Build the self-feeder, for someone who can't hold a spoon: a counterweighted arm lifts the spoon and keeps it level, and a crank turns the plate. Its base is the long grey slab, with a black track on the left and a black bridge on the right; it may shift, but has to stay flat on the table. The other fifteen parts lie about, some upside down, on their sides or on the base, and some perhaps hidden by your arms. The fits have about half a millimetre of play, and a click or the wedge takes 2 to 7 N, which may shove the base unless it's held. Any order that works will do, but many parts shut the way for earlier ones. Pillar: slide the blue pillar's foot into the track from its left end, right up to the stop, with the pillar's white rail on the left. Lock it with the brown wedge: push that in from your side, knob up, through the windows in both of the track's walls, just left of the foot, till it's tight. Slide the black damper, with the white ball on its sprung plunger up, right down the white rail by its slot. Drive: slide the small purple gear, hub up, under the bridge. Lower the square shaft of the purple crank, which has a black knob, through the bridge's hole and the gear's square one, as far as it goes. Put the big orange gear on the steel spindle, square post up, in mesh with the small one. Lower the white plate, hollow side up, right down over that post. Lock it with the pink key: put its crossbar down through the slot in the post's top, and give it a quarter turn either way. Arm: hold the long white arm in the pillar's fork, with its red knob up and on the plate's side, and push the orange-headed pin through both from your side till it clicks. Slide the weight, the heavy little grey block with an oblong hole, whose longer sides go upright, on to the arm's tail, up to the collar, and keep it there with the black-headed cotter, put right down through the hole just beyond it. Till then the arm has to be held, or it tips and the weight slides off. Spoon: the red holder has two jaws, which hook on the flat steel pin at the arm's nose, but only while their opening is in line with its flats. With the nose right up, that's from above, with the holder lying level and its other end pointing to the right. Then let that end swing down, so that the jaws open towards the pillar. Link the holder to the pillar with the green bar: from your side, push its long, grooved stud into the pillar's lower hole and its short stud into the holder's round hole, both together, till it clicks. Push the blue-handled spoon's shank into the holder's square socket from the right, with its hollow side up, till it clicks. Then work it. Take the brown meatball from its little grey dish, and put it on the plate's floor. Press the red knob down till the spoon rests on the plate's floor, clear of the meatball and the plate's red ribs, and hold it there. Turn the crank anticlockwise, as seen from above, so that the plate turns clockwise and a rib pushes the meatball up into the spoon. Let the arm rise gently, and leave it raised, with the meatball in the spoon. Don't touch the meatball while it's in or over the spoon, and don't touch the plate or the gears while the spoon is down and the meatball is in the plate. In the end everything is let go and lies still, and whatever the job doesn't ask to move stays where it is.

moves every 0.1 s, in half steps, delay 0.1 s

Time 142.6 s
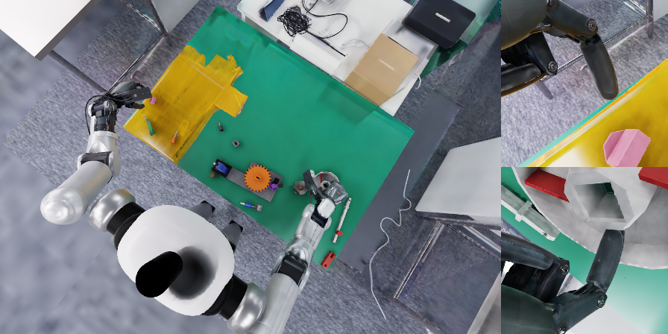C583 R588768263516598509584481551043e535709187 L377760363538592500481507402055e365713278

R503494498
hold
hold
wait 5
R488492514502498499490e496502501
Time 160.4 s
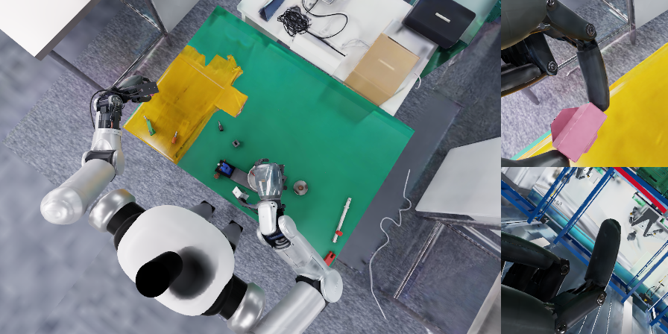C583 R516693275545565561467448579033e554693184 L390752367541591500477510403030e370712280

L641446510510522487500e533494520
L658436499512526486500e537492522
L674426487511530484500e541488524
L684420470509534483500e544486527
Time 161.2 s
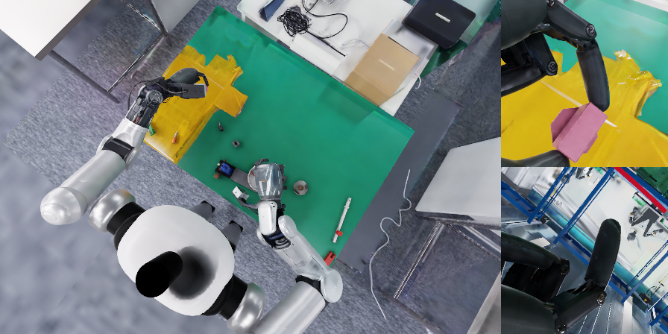C583 R516693275545565561467448579033e554693184 L457725356558581488444529422030e385708289

L653428378502542493500e547474525
L635438367501542494500e544474522
L614450362499542498500e543472520
L591464362500540503500e539472518
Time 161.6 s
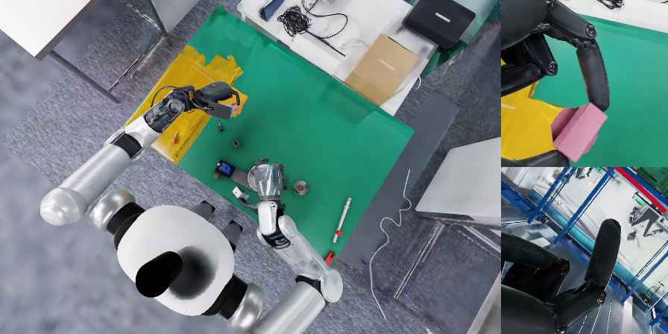C583 R516693275545565561467448579033e554693184 L487711330556577470425531442030e394703294

L572474367499536506500e535472516
L552486374499532508500e531474514
L536494389500528510500e527476512
L523500405500524510500e523480510
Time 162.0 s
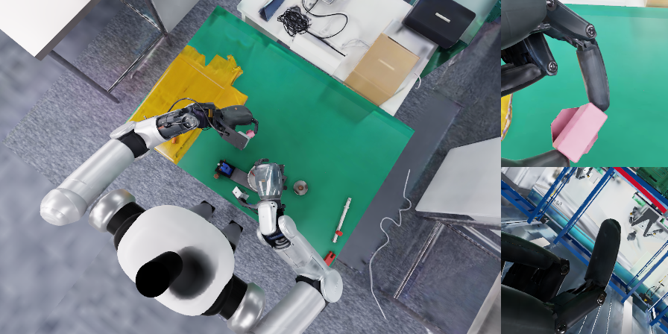C583 R516693275545565561467448579033e554693184 L500707304543579456412526461030e400698297

L516502425499520508500e519482508
L509502446500514507500e515486506
L504500469501508504500e510492503
L502498486e504496502
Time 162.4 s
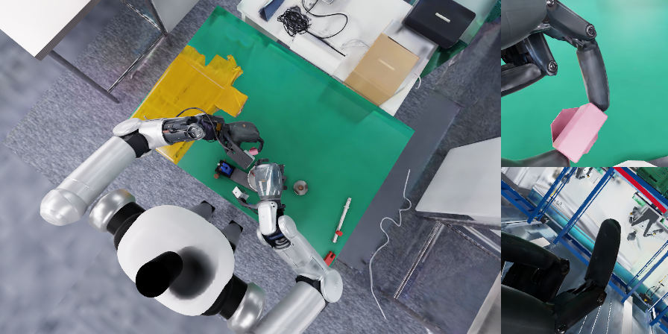C583 R516693275545565561467448579033e554693184 L503708290532581451406521472030e404695298

hold
hold
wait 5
L506492495
L513486487
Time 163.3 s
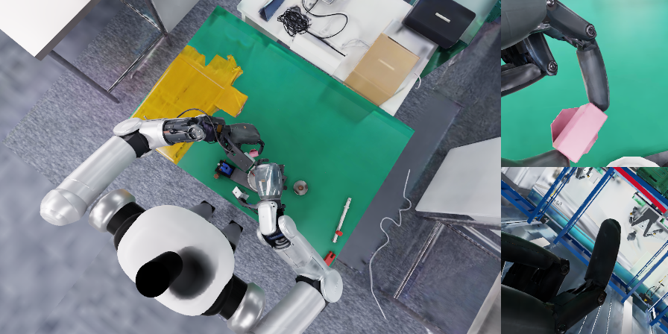C583 R516693275545565561467448579033e554693184 L503708289531581450406520473030e404694298

L513484485
L507490492
hold
hold
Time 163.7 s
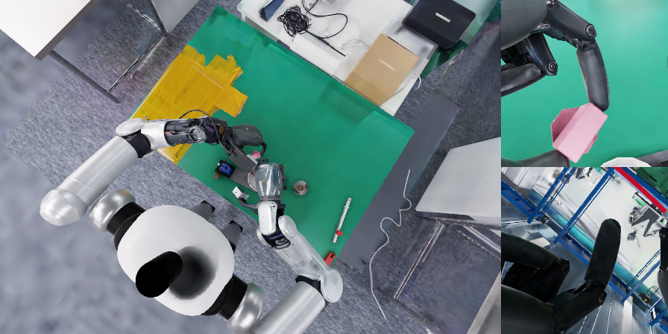C583 R516693275545565561467448579033e554693184 L505706287531581450406520473030e406694298

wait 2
R493508508
R487516513
R489512511
R487514513
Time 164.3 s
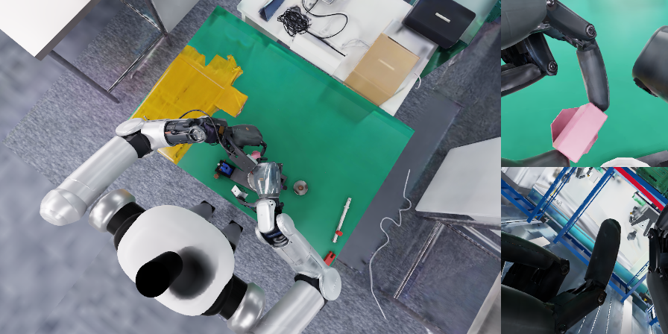C583 R514695276545565561467448579033e553694186 L505705287532581450406520473030e406694298

R485516517
R486514511
R489512511
R488514514
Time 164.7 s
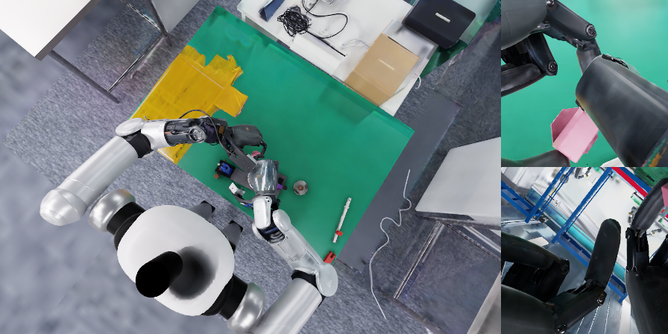C583 R512697279545565561467448579033e551695187 L505705287531581450406520473030e406694298

R489514511
R487512510
R489512511
R489514511
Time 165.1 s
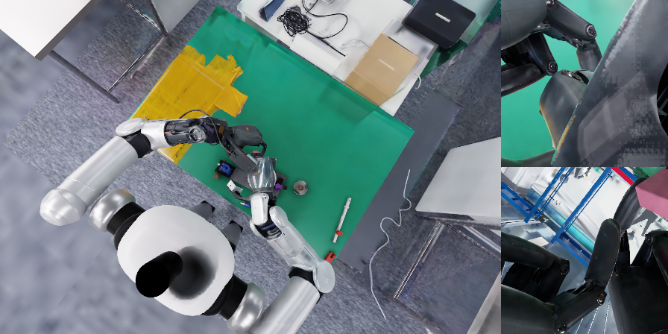C583 R510700281545565561467448579033e549696189 L505705287531581450406520473030e406694298

R492510509
R492510506
R493508508
R493510508
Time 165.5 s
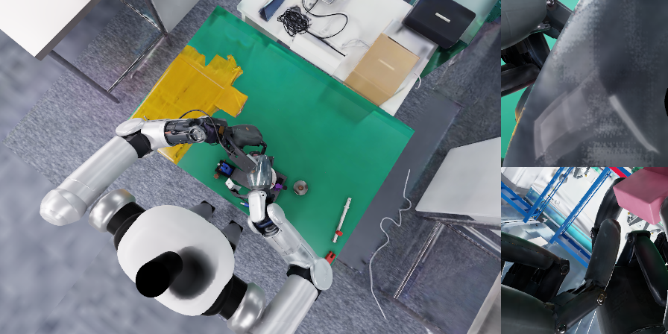C583 R509702283545565561467448579033e548696190 L505705287531581450406520473030e406694298

R493508508
R492508506
R494506505
R494506505501500502492
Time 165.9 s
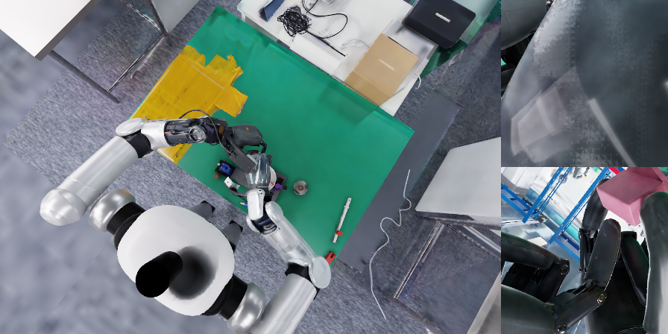C583 R508703284545565561467449579033e547697191 L505705287531581450406520473030e406694298

R494506505501500502492
R494506505
R494506505
R495506506
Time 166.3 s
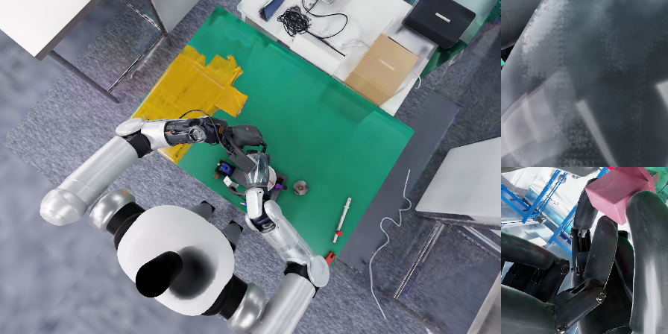C583 R507704285545565561467448579026e546697192 L505705287531581450406520473030e406694298

R495506506
R494506505
R495506504
R498506504500500500489
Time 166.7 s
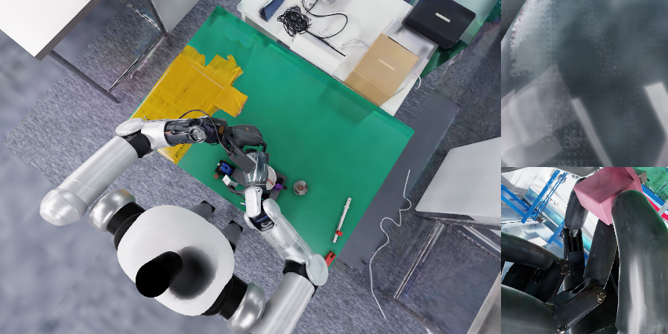C583 R506705286545565561467448579026e545697193 L505705287531581450406520473030e406694298

R499506506500502500489
R498504504500500500489
R498502501500500500494
hold
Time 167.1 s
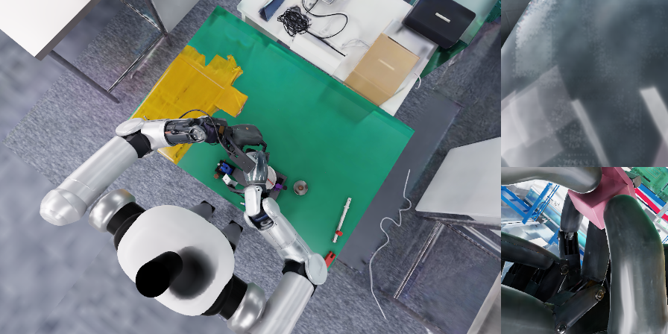C583 R506706287545565561468448579013e545698193 L505706287532581451406520473030e406694298

hold
hold
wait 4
L499500498500500500521
L499500498500500500521
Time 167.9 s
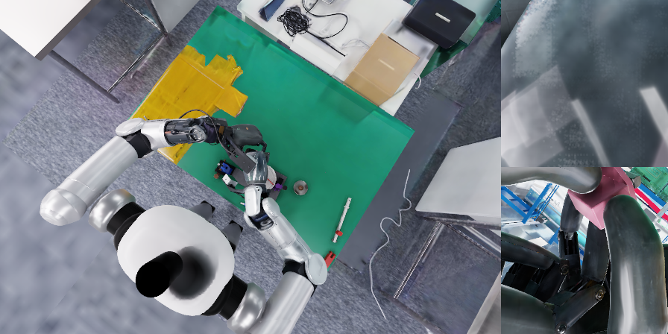C583 R506706287545565561468448579013e545698193 L505706287532581451406520473031e406694298

L500502500500500500512
L500504503
L500504503
hold
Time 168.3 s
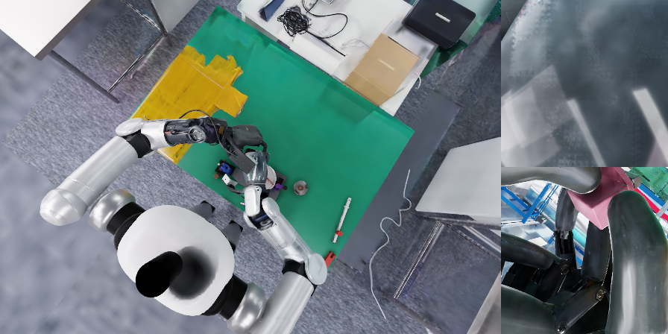C583 R505706287545565561468448579013e544698193 L505705287532581450406521474042e406694298

hold
L496500511
L493496520
L492494526
L494492525
L493492520
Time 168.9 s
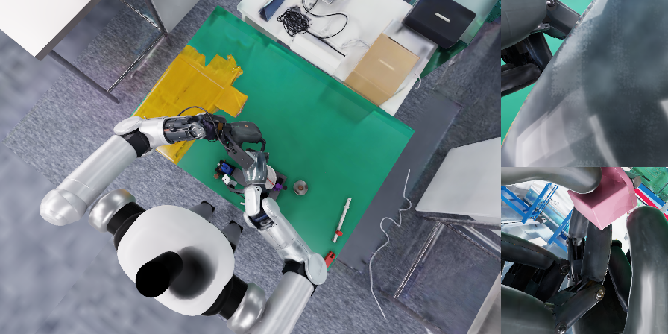C583 R506706287545565561468448579013e544698193 L504705290531581450406520473042e405693299

L495492519
L495492519
L497494512
L496494511
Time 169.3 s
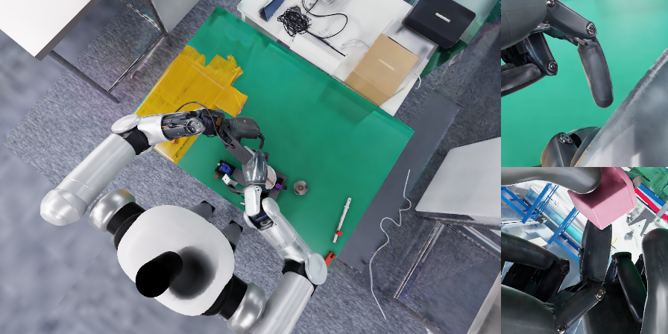C583 R506706287545565561468448579013e544698193 L503705294531581451406520473042e404692300

L496494511
L497494515
L497494512
L497494512
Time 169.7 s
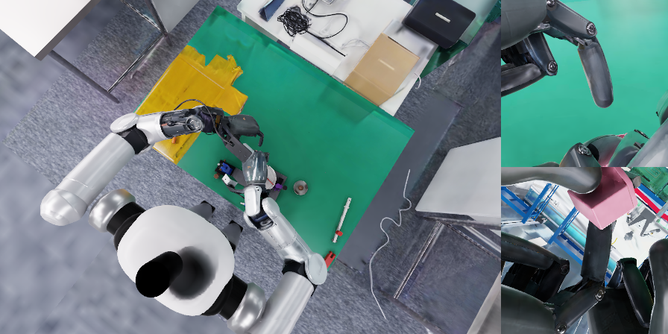C583 R506706287545565561468448579013e544698193 L502704296531581450406520473042e404691301

L497494510e494486512
L497494510e494486512
L497498510
L498498507500500500496
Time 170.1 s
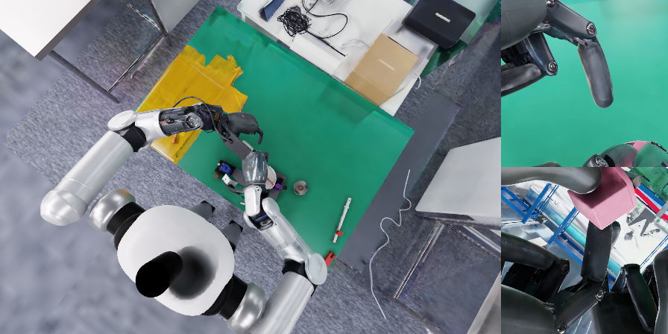C583 R506706287545565561468448579013e544698193 L501704297531581450406520473042e403689302

L496496508
L496494511
L497494512
L499494511
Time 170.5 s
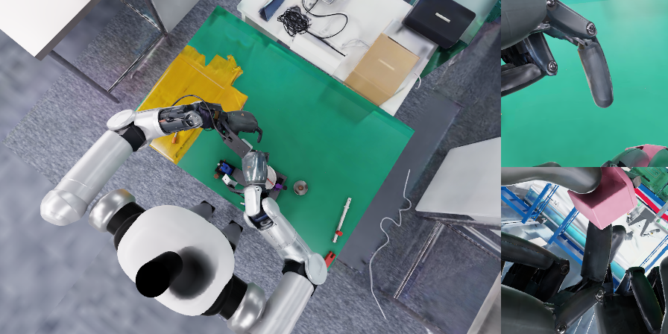C583 R506706287545565561468448579013e544698193 L501704299531581450406520473042e403689303

L497496510
L496496508
L498496507
L500496503
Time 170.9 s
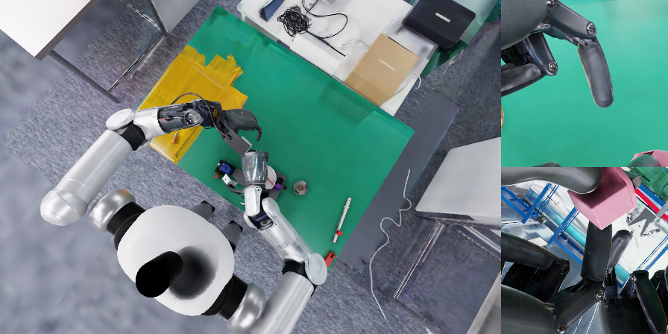C583 R506706287545565561468448579013e544698193 L500703300531581450406520473042e402688303

L501496502
L501496502
L501496502
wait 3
L496506505502498499500e494504499
L484526522503492498500e480514497
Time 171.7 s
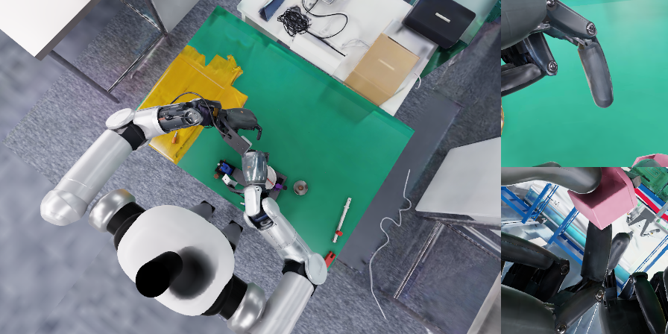C583 R506706287545565561468448579012e544698193 L500703301532581451406520473042e401688303

L466554541506486498500e458528494
L444584558510480500500e439538489
L423604567513478500500e421544482
L400620570520478503500e406546476
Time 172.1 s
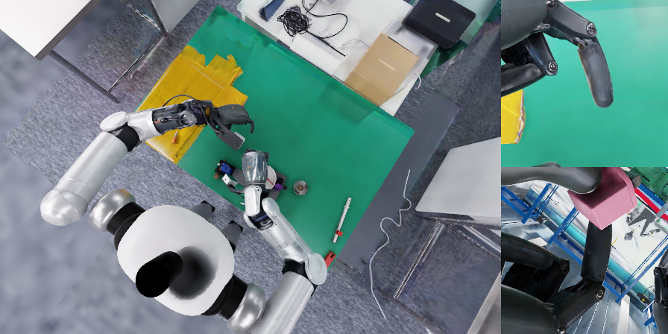C583 R506706287545565561468448579012e544698193 L493714310538583460410525465042e392693302

L375628563526480505500e394542468
L354630549530486510500e385532462
L339626533535496513500e382520457
L330614515539506518500e382506455
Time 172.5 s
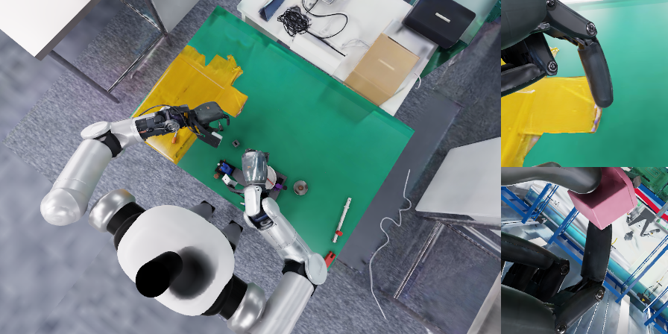C583 R506706287545565561468448579012e544698193 L467739323539591484413530461042e372700295

L328602493537514522500e385490455
L334586474535524523500e394478458
L343570459531532524500e405468462
L357554451525536523500e418462469
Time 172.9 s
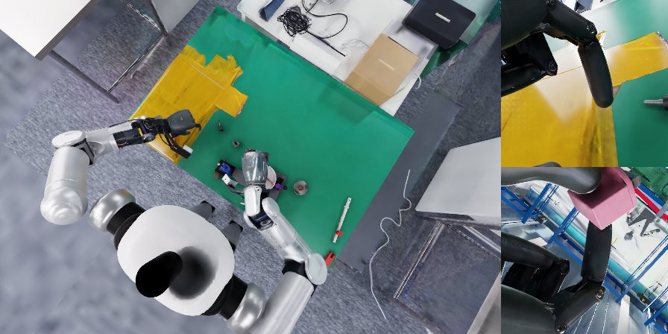C583 R506706287545565561468448579012e544698193 L434757322525597507405526481042e350698287

L375540449520536523500e433460476
L398530452515532519500e451464482
L427520460509526515500e466472488
L456512476505516509500e481484495
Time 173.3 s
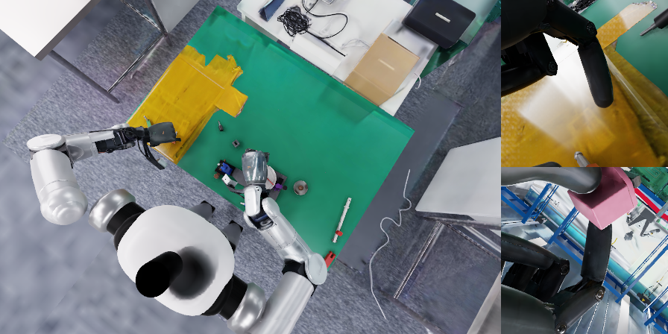C583 R506706287545565561468448579012e544698193 L411764313514598516401513508042e338691283

L483504491501506502500e493494498
L495502496
hold
hold
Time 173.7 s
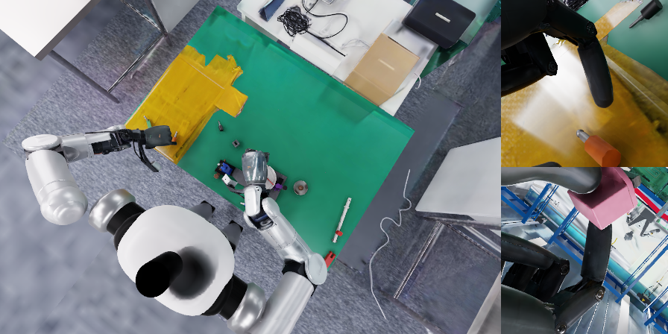C583 R506706287545565561468448579012e544698192 L407765311513598516401511513042e335689282

hold
R536534498493514500500e499510488
R607598486480540500500e496528465
R626618474475546497500e496532458
R570570479483526498500e498518474
R515516493496506501500
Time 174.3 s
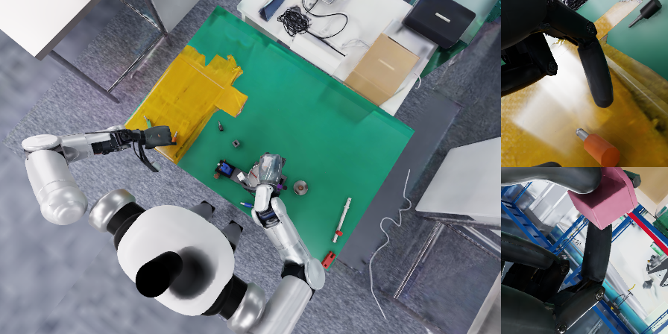C583 R523722284557571542486458590012e544702188 L407766311513598516401511513042e335689282

hold
hold
hold
R497520500497506502500e486510501
R491570495487522510500e450536503
